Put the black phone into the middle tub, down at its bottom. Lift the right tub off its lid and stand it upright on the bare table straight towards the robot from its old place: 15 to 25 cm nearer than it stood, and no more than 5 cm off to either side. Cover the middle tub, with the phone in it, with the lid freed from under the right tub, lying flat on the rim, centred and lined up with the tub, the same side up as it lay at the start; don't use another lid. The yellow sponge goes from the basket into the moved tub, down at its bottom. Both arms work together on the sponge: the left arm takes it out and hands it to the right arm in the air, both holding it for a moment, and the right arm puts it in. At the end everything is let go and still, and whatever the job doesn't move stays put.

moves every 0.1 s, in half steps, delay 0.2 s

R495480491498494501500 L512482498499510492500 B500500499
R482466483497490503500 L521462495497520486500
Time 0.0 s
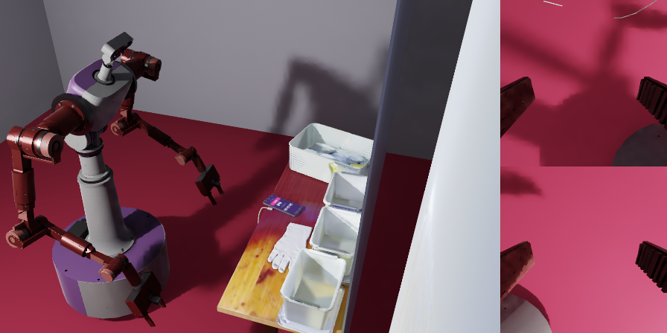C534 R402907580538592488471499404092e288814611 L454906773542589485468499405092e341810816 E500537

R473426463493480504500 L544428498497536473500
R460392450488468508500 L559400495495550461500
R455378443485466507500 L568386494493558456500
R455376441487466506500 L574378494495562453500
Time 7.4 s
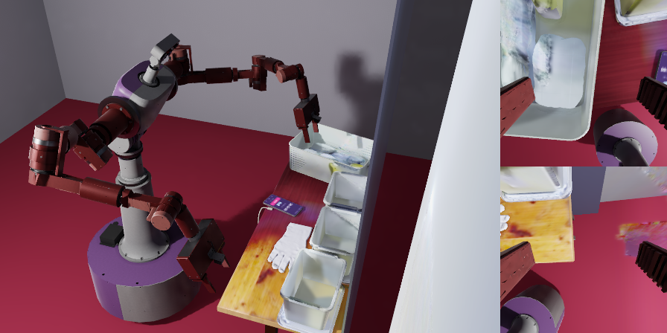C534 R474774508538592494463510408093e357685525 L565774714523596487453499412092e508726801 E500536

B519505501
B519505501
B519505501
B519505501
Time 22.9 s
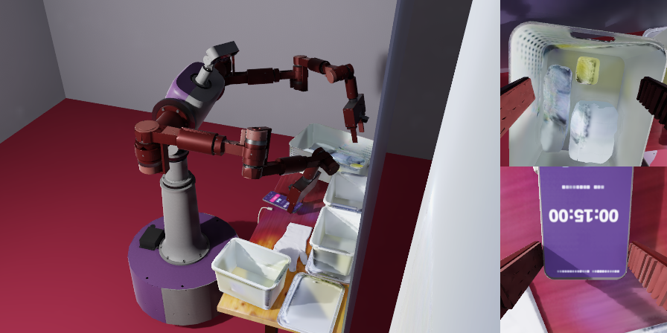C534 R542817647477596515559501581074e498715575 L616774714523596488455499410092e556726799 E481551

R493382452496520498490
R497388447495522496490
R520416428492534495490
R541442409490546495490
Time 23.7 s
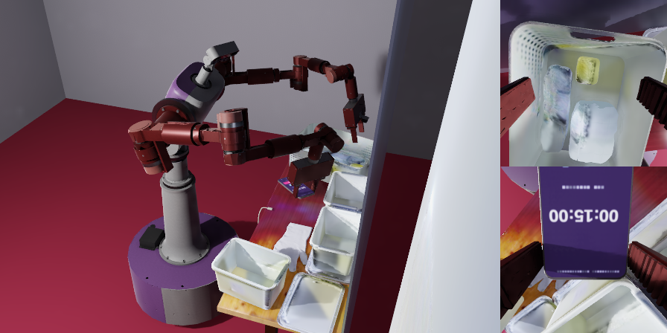C534 R550781619490599513591504541074e484691558 L616774714523596488455499410092e556726799 E481551

R562486389487554494490
R556490388488554493490
R550498385490550495490
R546504383490546495490
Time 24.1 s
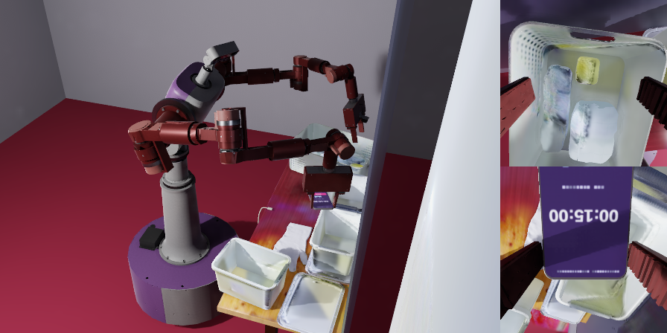C534 R563777594498600506600502498074e482689556 L616774714523596488455499410092e556726799 E481551

R532502417492532495490
R517502449494520499490
R508502478498510501490
R502500496
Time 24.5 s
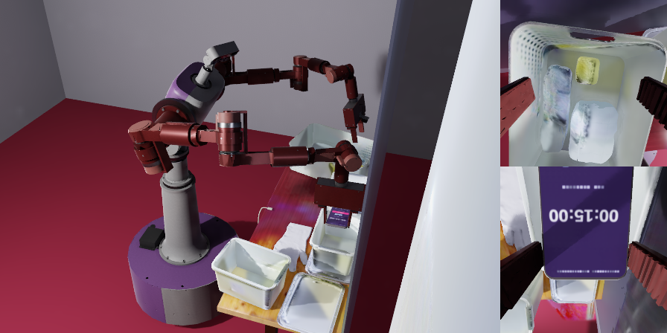C534 R572778573502600499595498469074e482691555 L616774714523596488455499411092e556726799 E481551

hold
hold
hold
hold
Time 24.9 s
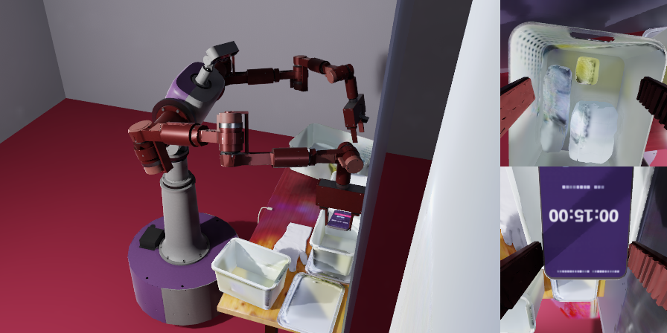C534 R572778571502600498594498466074e482692555 L616774714523596488455499411092e556726799 E481551

R498510501 L500506500
R497522499 L500512500499502498500
R497554499 L501528497499504498494
R497580499501500497490 L501540497500506500494
R497592499 L501546497500506500492
R499596498 L500548496500506500494
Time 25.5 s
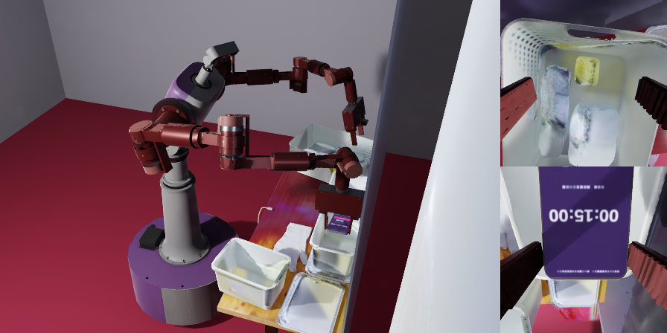C534 R572785572502600499594497467074e483695555 L616779714524596487454499411088e556729800 E481551

R500584500 L500550496500506500493
R498572501 L500550496500506500494
R498548501 L500546496500506500493
R500532500 L501544497500506500494
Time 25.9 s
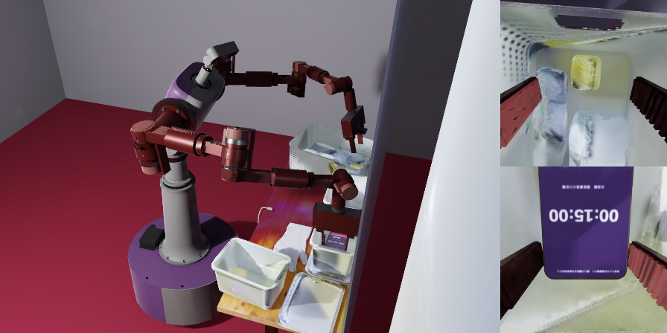C534 R571805572503600499594497467074e484703553 L616789713523596486450499414079e555735800 E481551

R500518500 L499532498
R500510500 L499520498500502500500
R500504500500500500514 L500508500
R499500498500500500510
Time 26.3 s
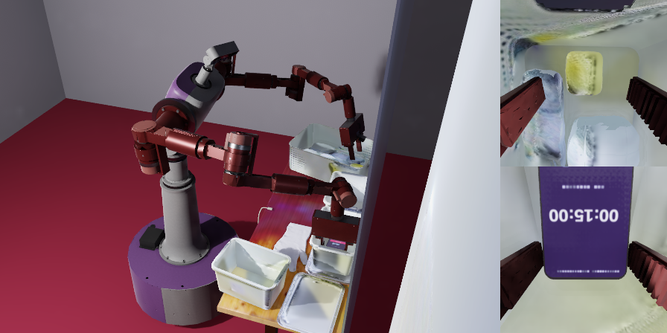C534 R571811571502600498594497467074e485707553 L615797712523596485446499416073e554739801 E481551

hold
hold
hold
hold
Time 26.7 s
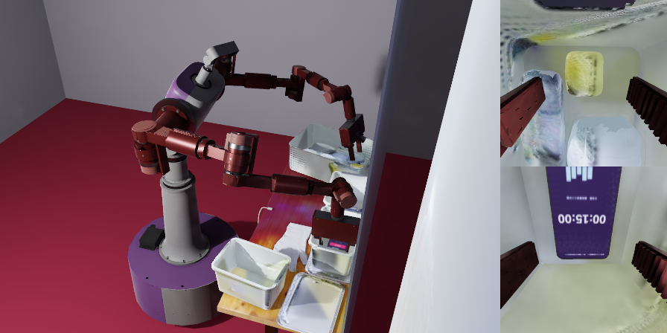C534 R571811571502600498594497466085e485707553 L616797712523596485446499416073e554740801 E481551

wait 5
R500482500 L502512499
R501464502 L502524499
R503432501 L501542497501500502500
R502404499 L502558499
R499388503503500498500 L500560500
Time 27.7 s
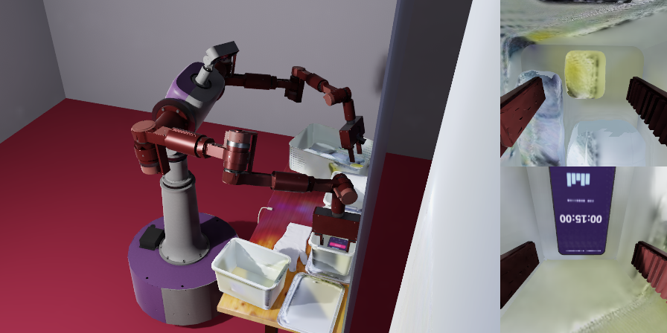C534 R572808571503600499594497467085e485705553 L616800712523596485446499416073e554741801 E481551

R497384507506500498500 L497558499
R483392525522498493500 L499544498
R470400543537498488500 L500532500
R458402553553500483500 L500520500500500500488
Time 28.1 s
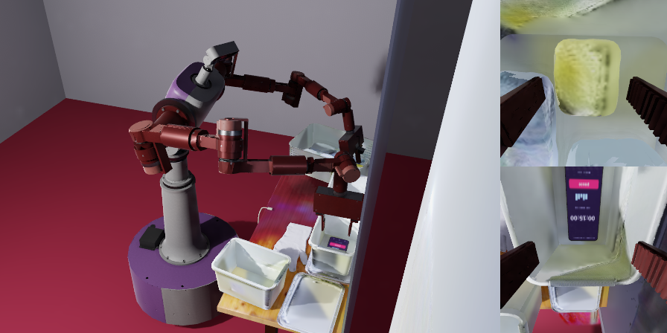C534 R571782574504600504594498467085e479695550 L616813712522596485446499416073e552747800 E481551

R447404565564498481500 L499510498500502500488
R447410562562498482505 L499504498500502500486
R451418557559500484505 L500502500500500500489
R467442540542500487500 L500500500500500500492
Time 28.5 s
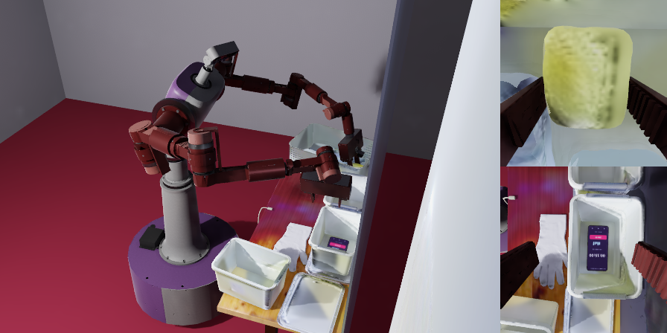C534 R561761587515589543595499468086e462695534 L616817712522596485446500416059e552750800 E482551

R479462523526500493500 L500500500500500500494
R489482509512500497500
R497496502
hold
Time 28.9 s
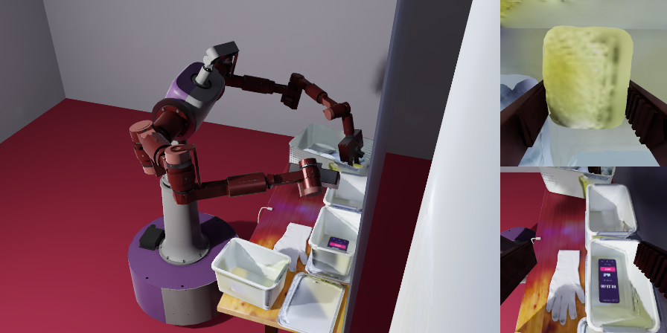C534 R554750595522572566595500468089e450701525 L616817712522596485445500416053e552750800 E482551

L500500500500500500506
L500488500
L498478501
L496442500
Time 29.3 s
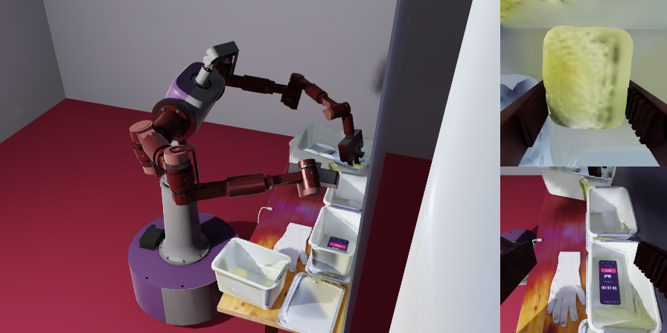C534 R554750595522571567595501468089e449701525 L616817712522596485445500416053e552749800 E482551

L494410499
L495384496
L494368494
L487378480496504498500
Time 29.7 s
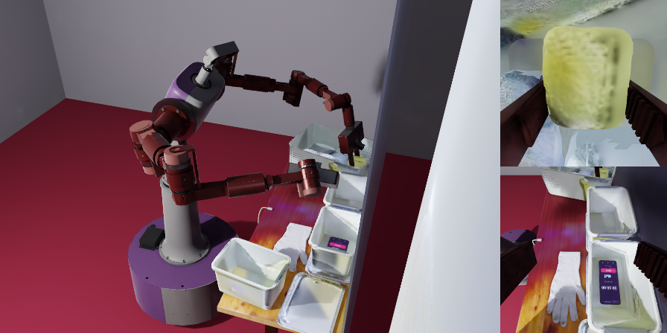C534 R554750595522571567595501468089e449701525 L615803712522597486445500416053e553745799 E482551

L480394465493510497500
L463426428485524495500
L449454399478534492500
L437470384473540491500
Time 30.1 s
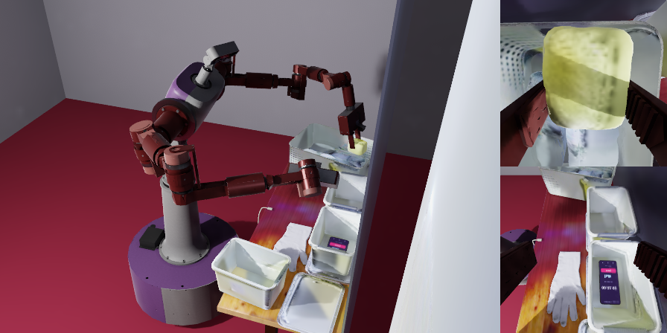C534 R554750595522571567595501468089e449701525 L611779706522595480440497420053e555737796 E482551

L433478374470544491500
L432480373473544491500
L429478372473542491500
L430478374471542492500
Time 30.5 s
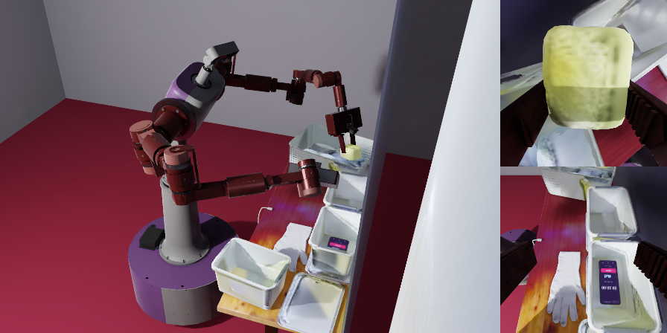C534 R554750595522571567595501468089e449701525 L598772680519588455418489444053e555742791 E482551

L432480377471542492500
L434480379473542491500
L432480380473542491500
L430478376471542492500
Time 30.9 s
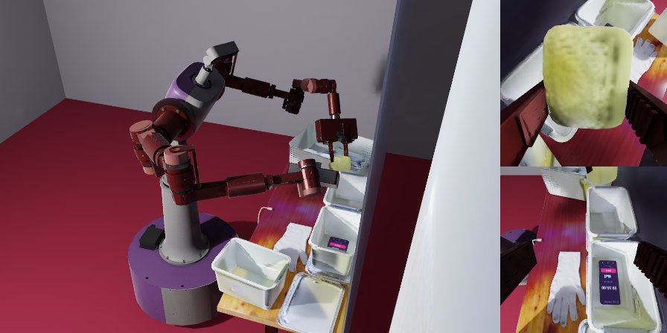C534 R554750595522571567595501468089e449701525 L584767652506575434404487477053e552750780 E482551

L428476373471542492500
L430476376474542493500
L430478381474540493500
L450482415481528496500
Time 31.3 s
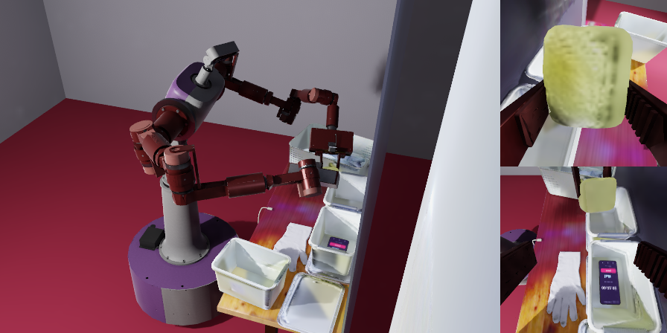C534 R554750595522571567595501468089e449701525 L569763625486559421401493512053e548754763 E482551

L469488449490516499500
L485494476496508500500
L494498494e504490502
Le507490507
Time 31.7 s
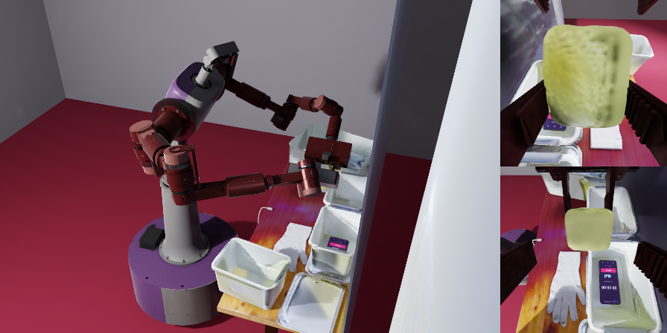C534 R554750595522571567595501468089e449701525 L560760609473550418405499531053e543754749 E482551

hold
hold
hold
R502510506
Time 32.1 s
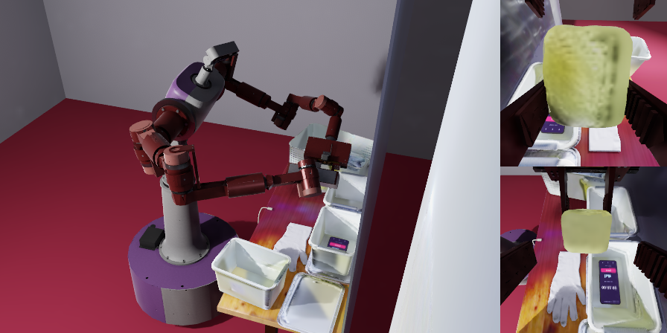C534 R554750595522571567595501468089e449701525 L560759609472549418405498531053e543752748 E482551

R505518511
R509532521
R512542530
R510536530
R507528526
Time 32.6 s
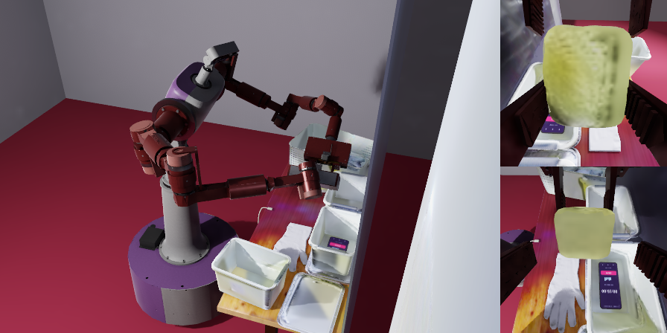C534 R556754598522571567595500468089e451703525 L560759609472549418405498532053e543752748 E482551

R504518517
R501508509
R500504504500500500460
R500502500500500500460
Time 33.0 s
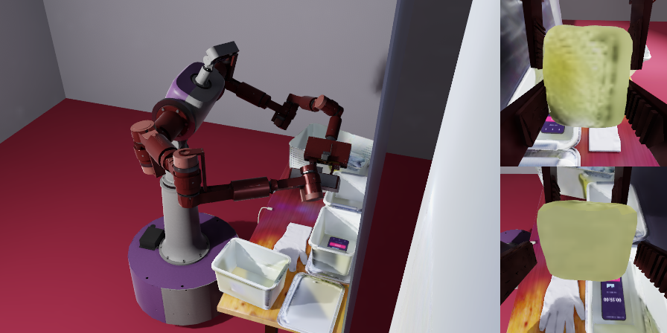C534 R557759603522571567595500468089e453704526 L560759609472549418405498532053e543752748 E482551

R500500500500500500481
R500500500500500500494
hold
hold
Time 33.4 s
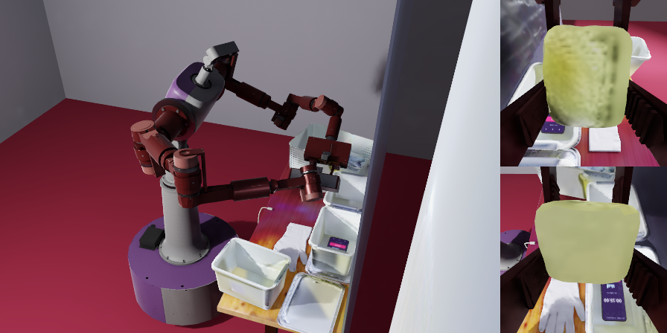C534 R557760603522571567595500468052e453705526 L560759609472549418405498532053e543752748 E482551

hold
R500498500500500500507
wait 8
L500500500500500500528
L500500500500500500528
L500500500500500500509
hold
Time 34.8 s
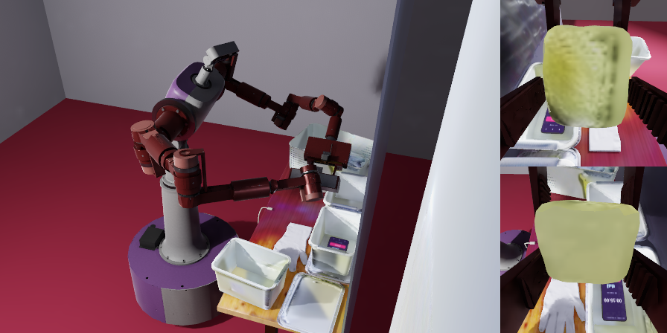C534 R557760603522571567595500468052e453705526 L560759609472549418405498532076e543752749 E482551

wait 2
R495490489 L504490514
R490480478500502500500 L510482527
R467480452492510505500 L521474558
R444484429484518513500 L525466584
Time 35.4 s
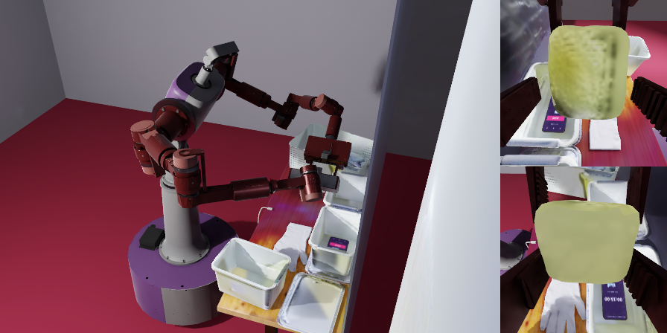C534 R556759602522571567595500468052e451704526 L560758611472549418405499532081e544753751 E482551

R423502414479526519500 L530472605499498498506
R405522409474532522500 L531480618499498498506
R403526408471534521500 L530486616500500500506
R405524412472534523500 L527488609
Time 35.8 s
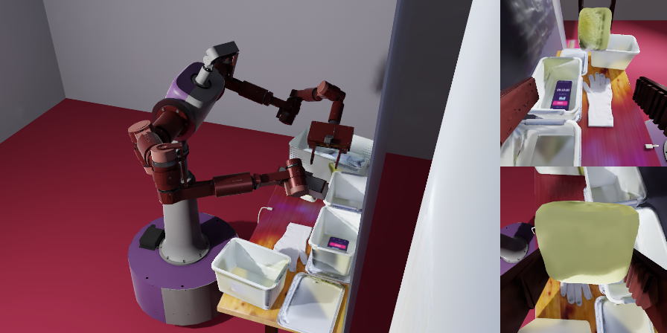C534 R543758587523582553588506453052e438697522 L565752630472549417405500532085e548754764 E482551

R404526410470534524500 L519492578
R403528408470534524500 L514496551
R401526409470534524500 L506498525
R399526410470536524500 L502500506e497508495
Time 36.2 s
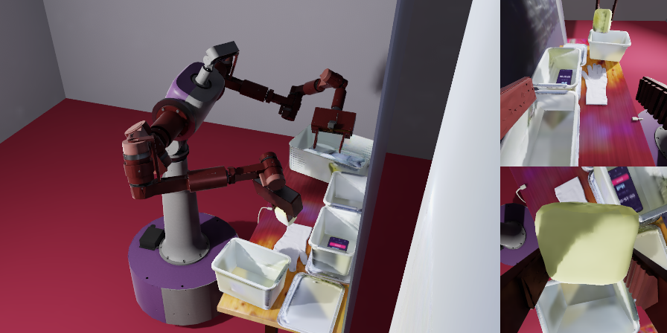C534 R521765567517595528570508429052e422692519 L570749650473549417405499531090e550757779 E482551

R413536420474532522500 Le497506492
R424548430479526519500
R454574458488514510500
R481596481493506504500
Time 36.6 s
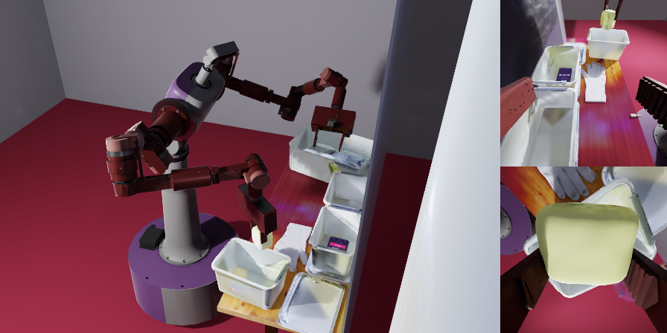C534 R501772549504600505549502413052e412690519 L570749651472549417405500531090e550758780 E482551

R491606494
R497608499
R497600499
R496590500
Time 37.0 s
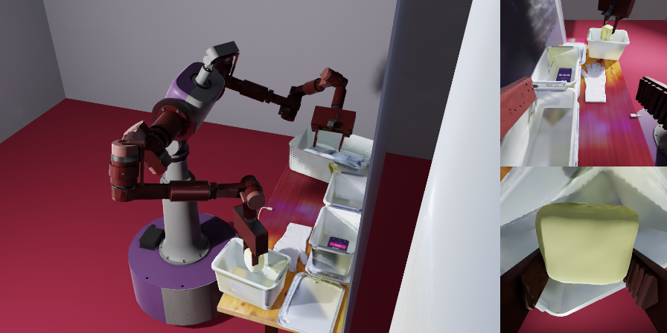C534 R497793544501600500544499410052e412693518 L570749651472549417405500532090e550758780 E482551

R498564501
R498540501
R498524501
R500514500
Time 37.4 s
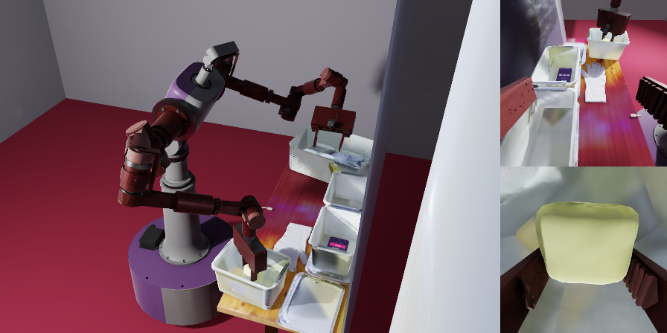C534 R496809545500600500544500410052e417696517 L570749651472549417405500532090e550758780 E482551

R500506500501500502531
R500500500500500500531
R500500500500500500511
hold
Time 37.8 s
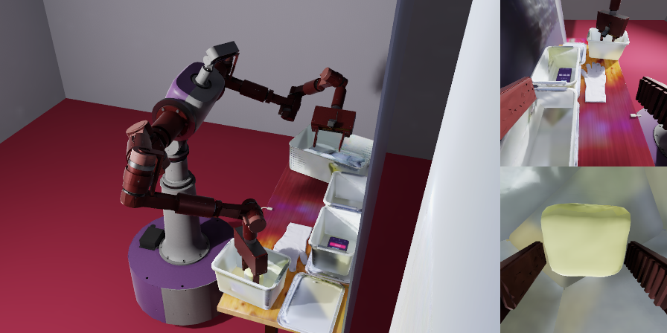C534 R496812544500600500544500410077e419697517 L570749651472549417405500532090e550758780 E482551

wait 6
R500482500
R500464500
R501428502
R501398502
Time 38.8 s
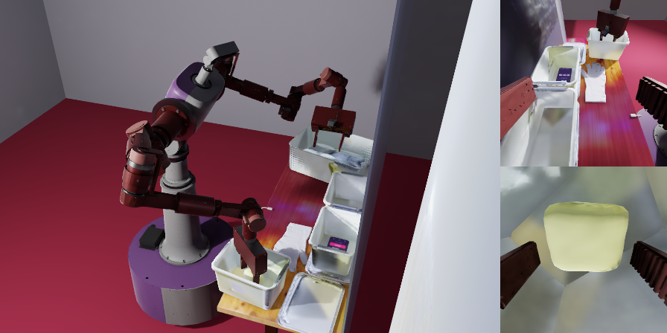C534 R496810544499600500544500410082e418696517 L570749651472549417405500532090e550758780 E482551

R509392496501500497500
R514398496501502497500
R548430490503508491495
R580458484504512483495
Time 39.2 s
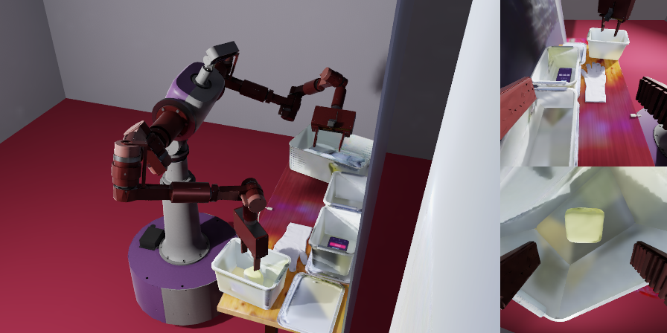C534 R497789544500600500544500410082e413693518 L570749651472549417405500532090e550758780 E482551

R605484478504514481490
R621502474507516478491
R624508474507518478490
R624510474507520478492
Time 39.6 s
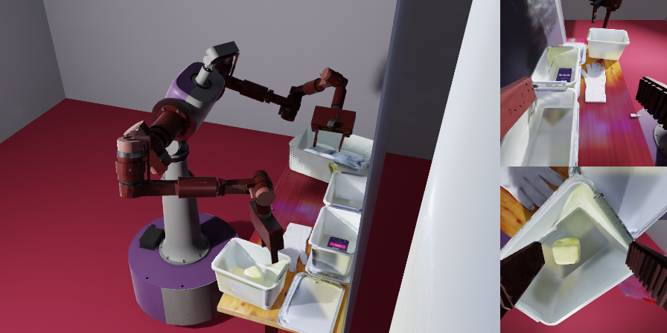C534 R515781540513599503535498406073e418691519 L570749651472549417405500532090e550758780 E482551

R624508474506518477489
R624508474506518477491
R611518476506516480491
R598530479505514482493
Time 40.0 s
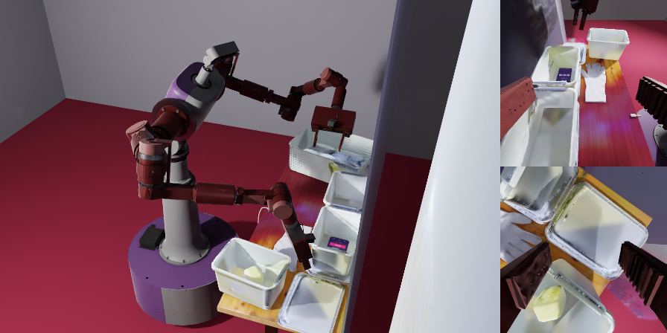C534 R543783534531595505521498402060e430694520 L570749651472549417405500532090e550758780 E482551

R562558489503510491500
R531582497502504496500
R512600500
R500610500
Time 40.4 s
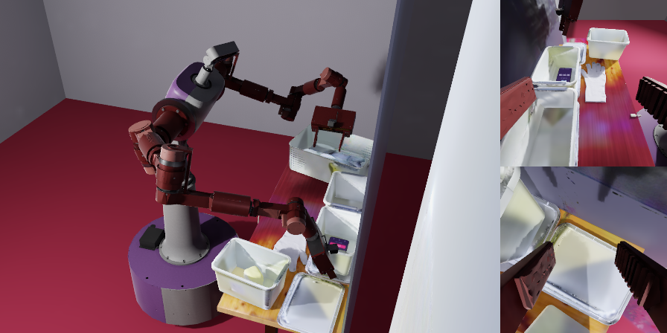C534 R561791530542591505512500401054e441700522 L570749651472549417405500532090e550758780 E481551

R497604502
R498598501
R498570501
R498546501
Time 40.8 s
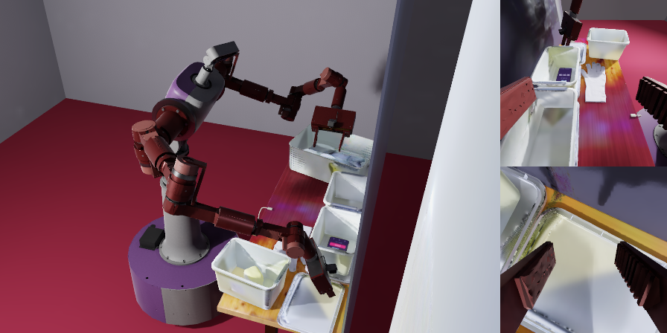C534 R562813530542591505511501401053e446708522 L570749651472549417405500532090e550758780 E481551

R500526500
R500516500
R500508496
R496504493
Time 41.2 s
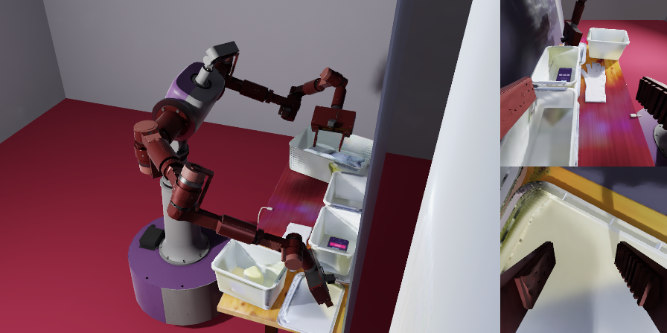C534 R562822530542591505511501401053e448713522 L570749651472549417405500532090e550758780 E481551

R495502489
R496500486
R495500484
R493502485
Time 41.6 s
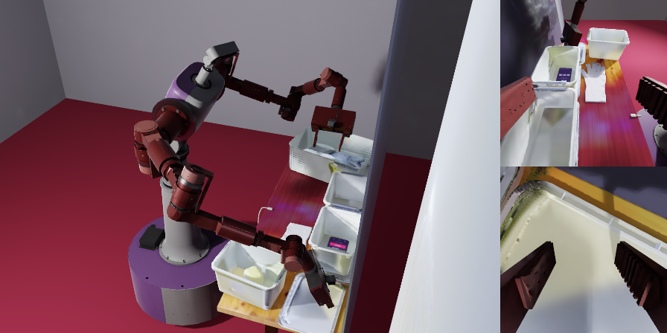C534 R562823529543590506512501401053e448714522 L570749651472549417405500532090e550758780 E481551

R494502483
R495500484
R493500485
R493500485
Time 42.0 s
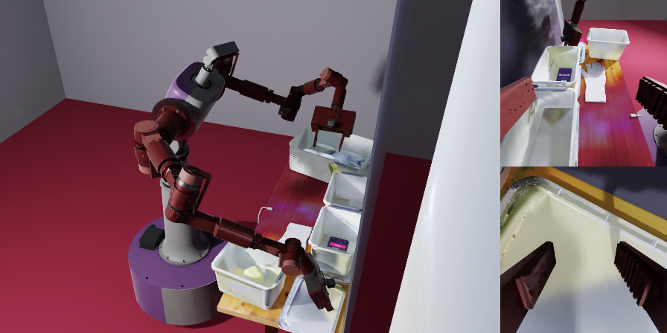C534 R561823526543590506512501401053e447714521 L570749651472549417405500532090e550758780 E481551

R495502484
R495502484
R493500485
R492500484
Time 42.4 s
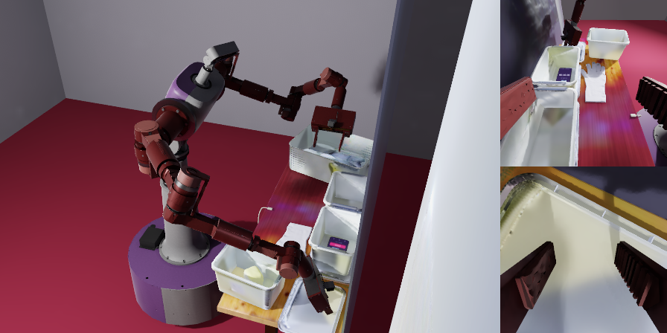C534 R560823522543590506512501401053e445715521 L570749651472549417405500532090e550758780 E481551

R494502483
R495502484
R493502485
R493500485
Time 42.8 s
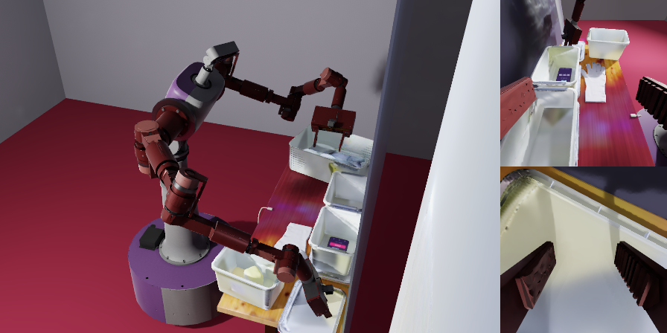C534 R559823519543590506512501401053e444715520 L570749651472549417405500532090e550758780 E481551

R493500485
R494502483
R495502484
R493502485
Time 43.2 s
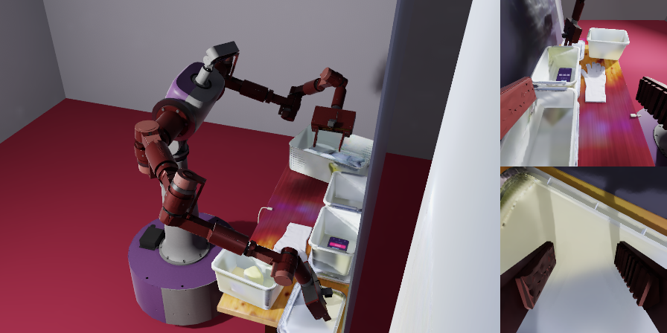C534 R558823516543590506511501401053e443716520 L570749651472549417405500532090e550758780 E481551

R493500485
R495500484
R495502484
R493500485
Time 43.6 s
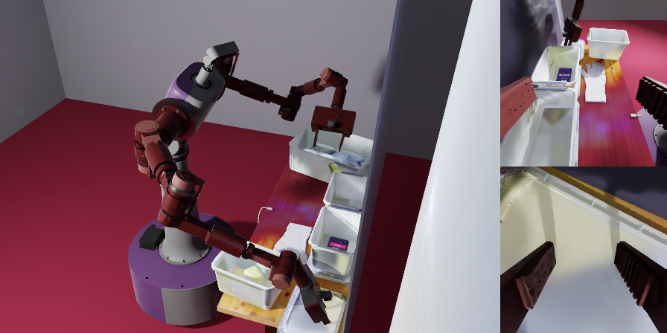C534 R557823512543590506511501401053e442717519 L570749651472549417405500532090e550758780 E481551

R493500490
R496502493
hold
hold
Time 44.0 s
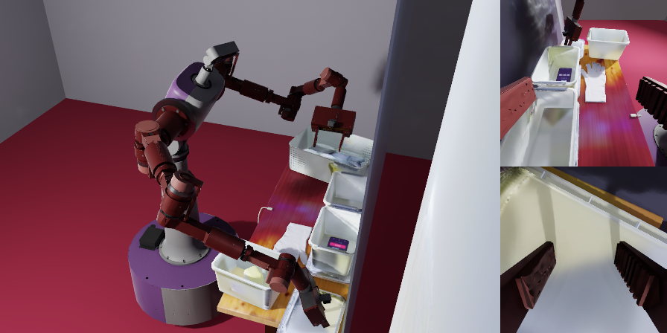C534 R556823510543590506511501401053e441717519 L570749651472549417405500531090e550758780 E481551

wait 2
R501494502
R502490503
R513488513
R525488524500502500500
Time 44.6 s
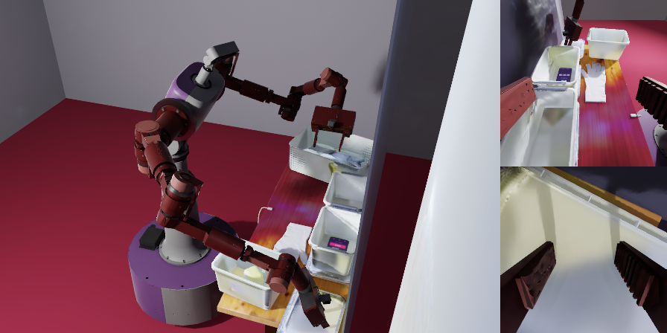C534 R555823509542591505511501401053e441717519 L570749651472549417405500531090e550758780 E481551

R526498526500504500500
R522508524
R511512514
R505512504
